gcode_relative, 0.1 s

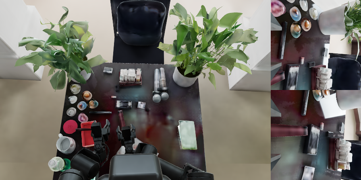R 336 59 65, 80 16 -58, 18 -98 -3, 68. L 345 191 146, 83 9 -55, 11 -99 1, 59. Camera 68 -10 1328, 37 1 -93, 0 -100 -1

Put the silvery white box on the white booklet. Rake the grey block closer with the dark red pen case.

T1 G91 G1 X18.2 Y-11.5 Z2.1 A-0.5 B4.4 C-3.1 S70.8
T2 G91 G1 X-1.5 Y-2.8 Z-1.9 A-0.2 B0.1 C-0.1 S60.4
